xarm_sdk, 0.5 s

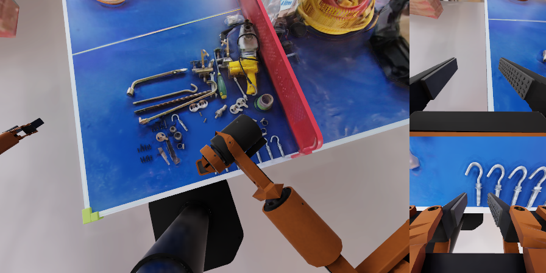R 221 -179 49, 1 0 -100, 0 -100 0, 38. L 534 384 147, 71 0 -71, 2 -100 2, 72. Base. Camera 194 -172 651, 23 -1 -97, -28 -96 -5
right.set_servo_cartesian([221.0, -178.5, 49.2, 179.9, -0.4, 0.2])
right.set_gripper_position(443)
left.set_servo_cartesian([533.8, 384.5, 146.6, 178.0, -44.8, 2.6])
left.set_gripper_position(845)
base.move(0.0, 0.0, 0.0)

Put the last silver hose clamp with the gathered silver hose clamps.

right.set_servo_cartesian([280.6, -128.3, 39.1, 180.4, 0.7, -9.5])
right.set_gripper_position(465)
left.set_servo_cartesian([533.9, 384.4, 146.7, 178.0, -44.9, 2.6])
base.move(0.0, 0.0, -0.1)
